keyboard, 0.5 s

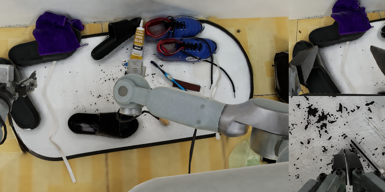R -21 1181 315, 4 97 25, 100 -2 -8, 3. L -353 983 322, 3 71 70, 100 1 -5, 77. Camera 1203, 0 97 25, 100 0 0

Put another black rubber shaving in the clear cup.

R> r21 s1 x3
